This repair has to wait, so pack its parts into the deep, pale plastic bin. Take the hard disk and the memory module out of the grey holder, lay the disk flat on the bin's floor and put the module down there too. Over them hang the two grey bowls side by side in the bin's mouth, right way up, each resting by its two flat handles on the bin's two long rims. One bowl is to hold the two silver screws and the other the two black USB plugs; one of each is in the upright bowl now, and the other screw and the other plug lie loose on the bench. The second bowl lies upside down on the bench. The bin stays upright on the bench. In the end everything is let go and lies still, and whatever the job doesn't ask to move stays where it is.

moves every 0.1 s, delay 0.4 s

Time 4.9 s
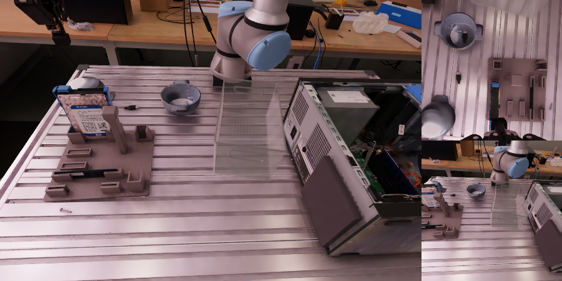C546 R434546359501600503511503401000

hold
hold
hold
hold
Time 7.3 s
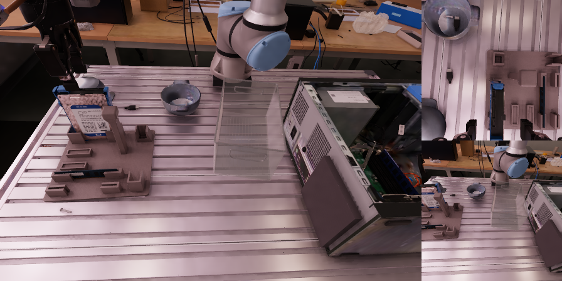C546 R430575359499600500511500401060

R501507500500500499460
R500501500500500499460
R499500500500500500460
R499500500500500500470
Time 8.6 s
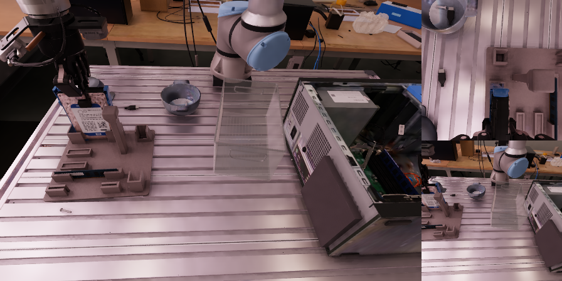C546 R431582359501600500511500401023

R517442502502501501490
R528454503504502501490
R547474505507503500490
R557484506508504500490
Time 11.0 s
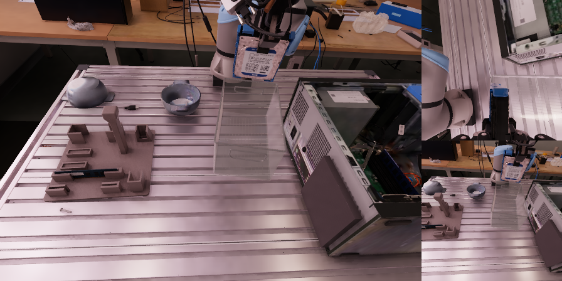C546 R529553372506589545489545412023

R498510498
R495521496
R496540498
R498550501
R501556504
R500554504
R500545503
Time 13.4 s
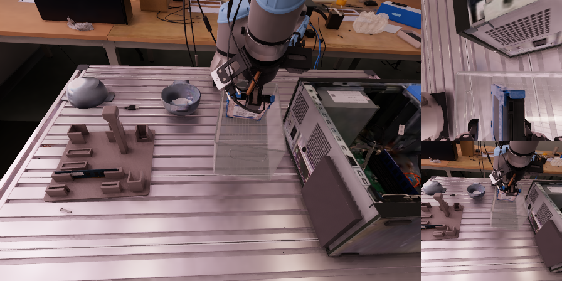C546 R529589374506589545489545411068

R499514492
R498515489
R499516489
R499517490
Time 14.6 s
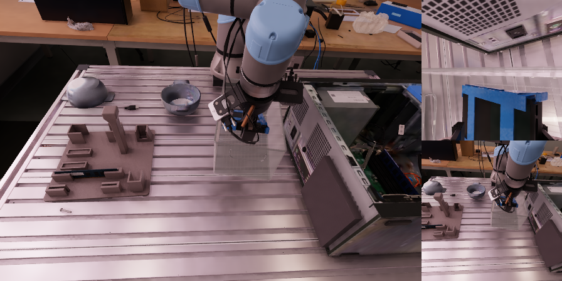C546 R528604367506589545489546412088

R499504493
R499501492
R499500492
R500500500
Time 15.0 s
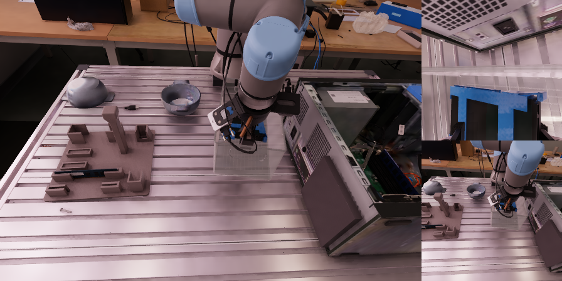C546 R528609365506589545489546412088

R500500500
R501500507
R500502503
R500500504
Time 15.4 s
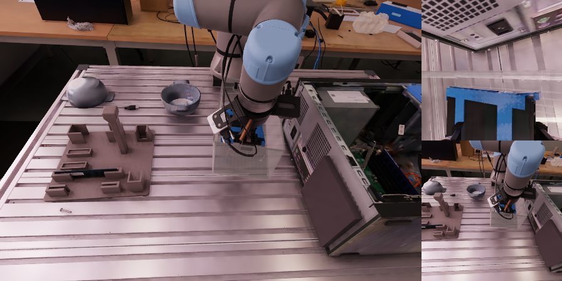C546 R527608363506589545489546412088

hold
hold
hold
hold
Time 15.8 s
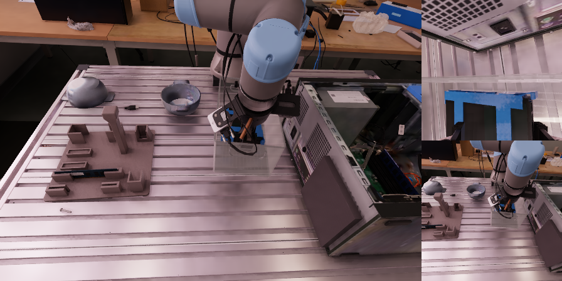C546 R528608365506589545489546412088

R500488501
R500476501
R500453500
R500439500
R499432499
R498436499
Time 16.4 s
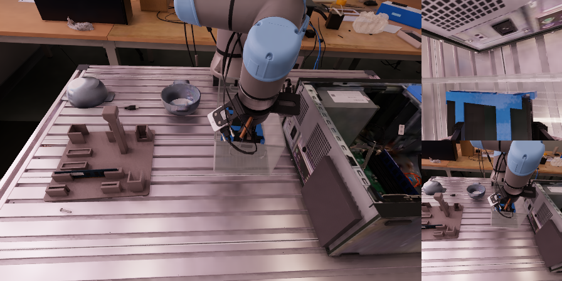C546 R528605365506589546489546412088

R485455494497499500460
R472470489495498500460
R450487480493497500460
R438491475491496501460
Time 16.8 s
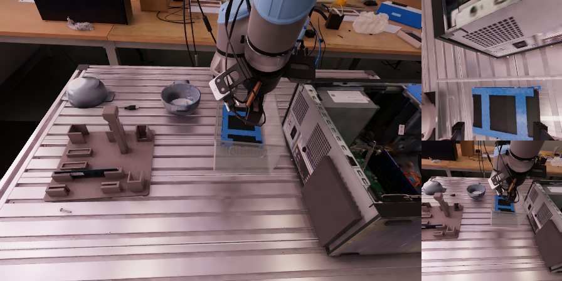C546 R527582365506589546489546412088

R429495472490495501468
R429495472489495500478
R428495471490495500488
R428495471490496500500
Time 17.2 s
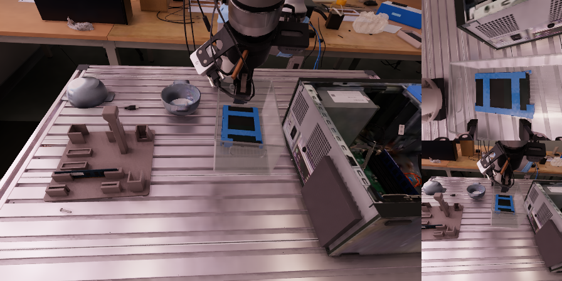C546 R512574359504592539492539408047

R429495471490495500500
R429496472489495500500
R429496472489495500500
R429495472490496500500
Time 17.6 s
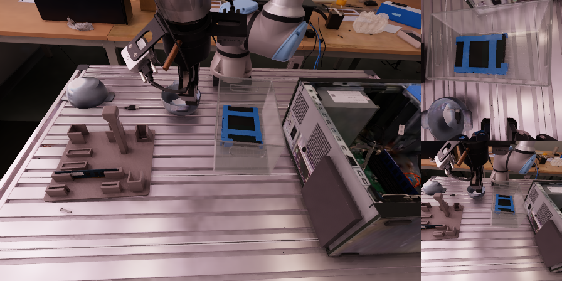C546 R486572348502596526498526404025

R431498472490496500500
R433500473490496500500
R445514478492496500500
R455525482494497500500
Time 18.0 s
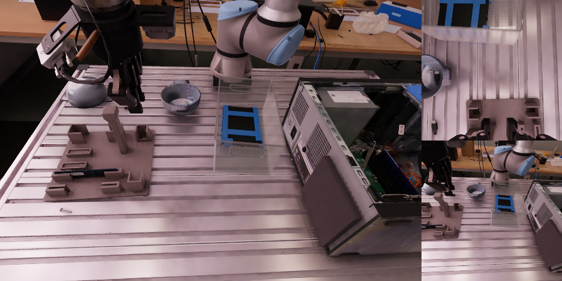C546 R460571338501599513504513401025

R473544489496498500500
R483554493
R495556498
R498551500
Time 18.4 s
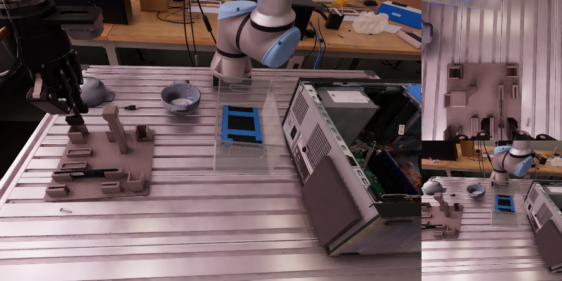C546 R439575329500600503509502400025

R500537501
R500528501
R500513500
R500506500
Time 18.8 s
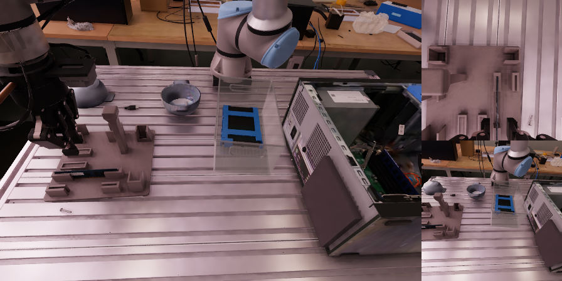C546 R434593327500600500509500400025

hold
hold
R501507499
R501514498
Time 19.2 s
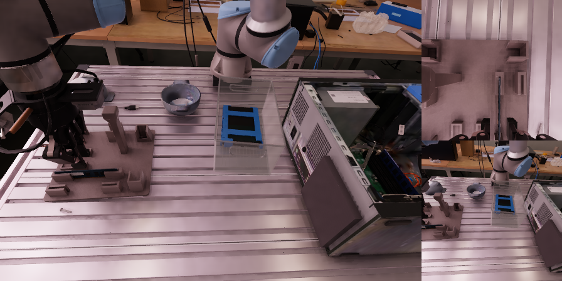C546 R434600328500600500509500400025

R501522497500499500500
R501525498
R501521499
R501516500
R501508500500500500475
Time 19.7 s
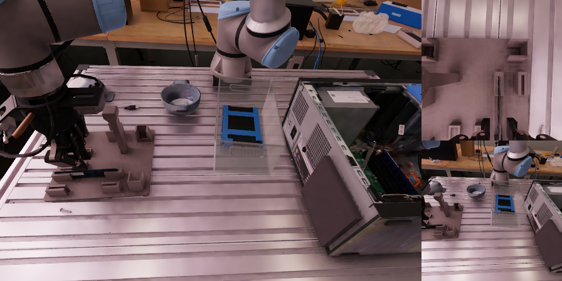C546 R434604327500600500510500400025

R501505500500500500475
R501501500500500500475
R501501500500500500489
hold
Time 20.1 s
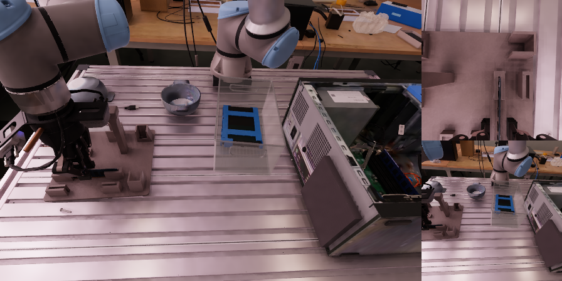C546 R434610327500600500510500401025

hold
R501488500
R501476500
R501453500
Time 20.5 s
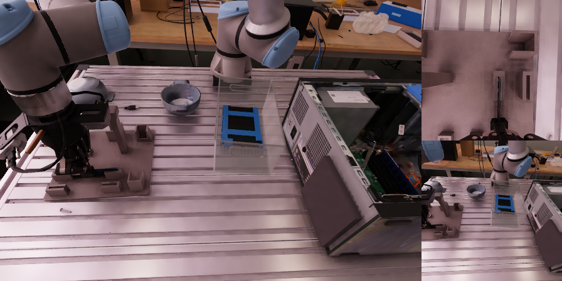C546 R434610327500600500510500401002

R503440500
R514438502498501500498
R525446504497501500498
R544461507496502500498
R555471509495503500498
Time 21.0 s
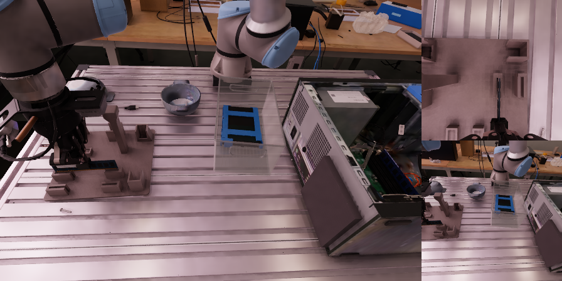C546 R435597327500600501510500401002

R567482511494504500498
R571486511494504500498
R575489511494504501498
R575488512493504500498
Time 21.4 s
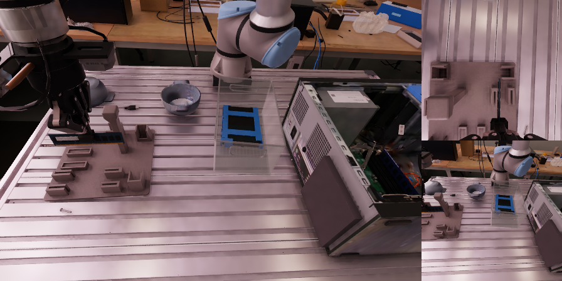C546 R449581329501600496508496400002

R575488512493504500498
R574488512493504500498
R574489512494504501498
R574489512494504500498
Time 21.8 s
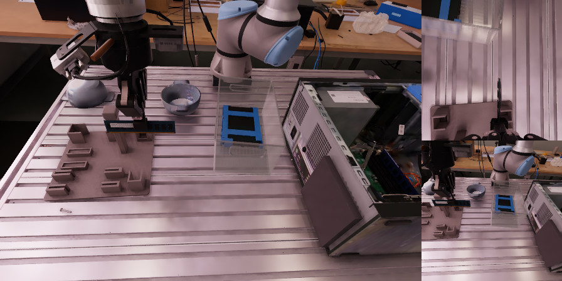C546 R476577334500599488503488401002

R570490511494504500498
R566491511494504500498
R549502509496503500498
R534512506497502500498
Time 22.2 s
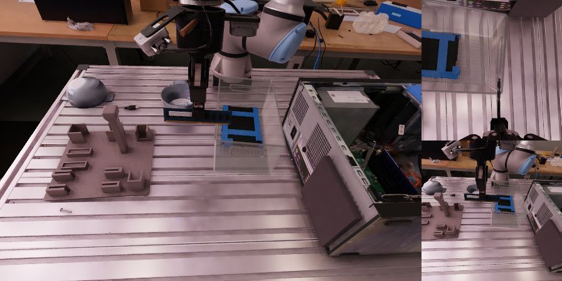C546 R503573338499598480498480402002

R515518503
R508517501
R501510500
R501505500
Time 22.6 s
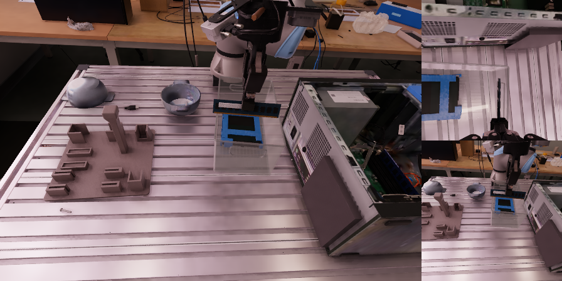C546 R522573342499597475494475403002

hold
hold
R500511503
R500523506
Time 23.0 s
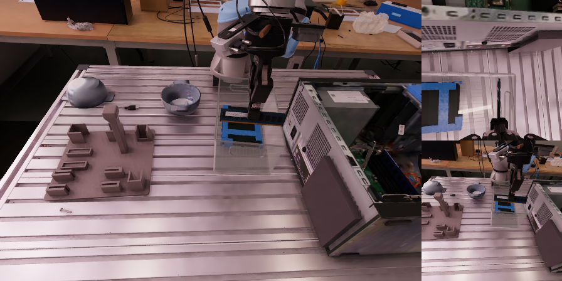C546 R524577342498597474494474404002

R500540506
R500549503
R500554501
R500553500
R500543500
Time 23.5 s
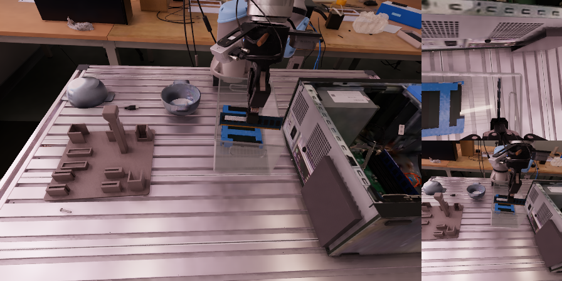C546 R524584343498597474493474404002

R501534500
R500523500
R500519500
R500510500500500500520
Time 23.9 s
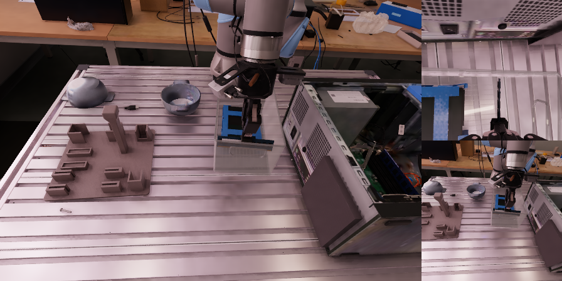C546 R524603343498597474493474404002

R500503500500500500520
R500499500500500500520
R500499501500500500509
hold
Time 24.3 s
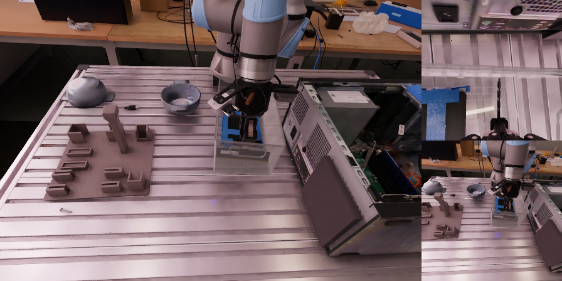C546 R524610343498597474493474404002

hold
hold
hold
hold
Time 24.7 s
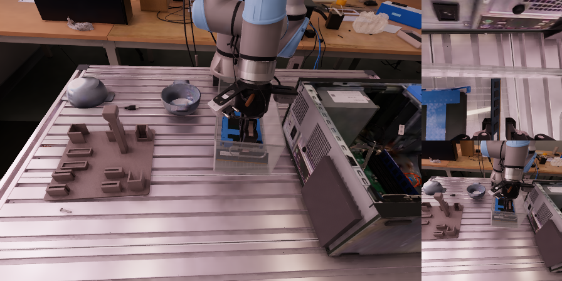C546 R524610344498597474493474404022

hold
R500489500
R500477500
R500454499
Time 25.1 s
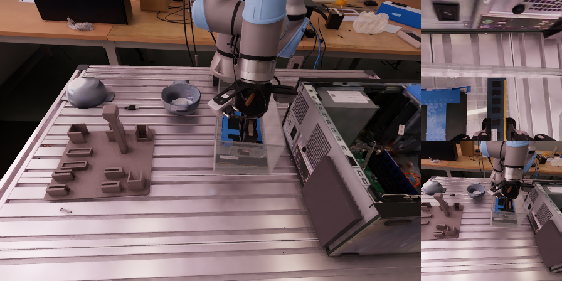C546 R524610344498597474493474404022

R500440499
R499431499
R497432500
R486450505500500497540
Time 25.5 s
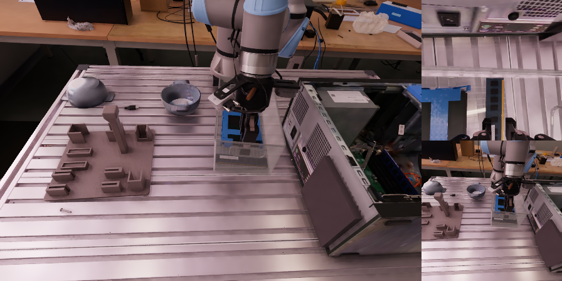C546 R525603344498597475493475404022

R475465510501499495540
R456488518502499492540
R444498523502498490538
R434507528502498488526
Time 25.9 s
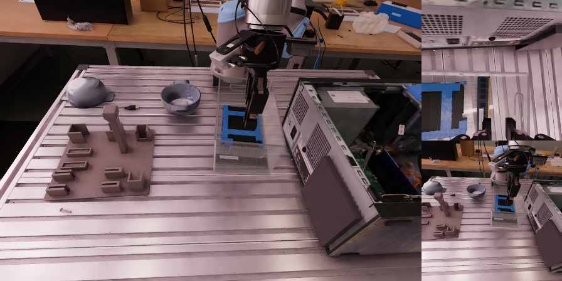C546 R523579344499597474493474404022

R433507528503497488513
R432508529503497488500
R432509528503497488500
R433509529502497488500
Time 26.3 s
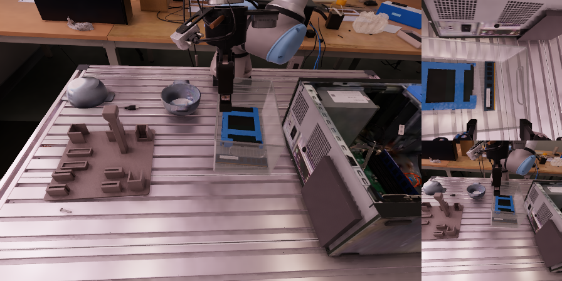C546 R505577352512597477492478403071

R432509529503497488500
R432509530503497487500
R432509529503497487500
R433509529503497488500
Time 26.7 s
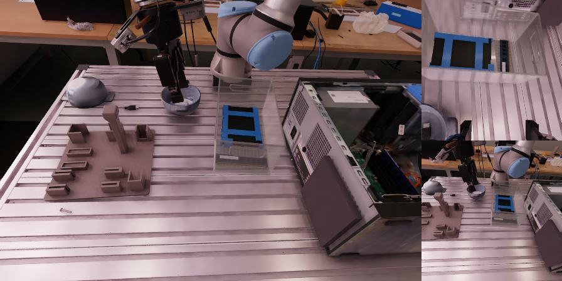C546 R480580363527594482493483402072

R433509529503498488500
R433509529503498488500
R433509530503497487500
R433509530503497488500
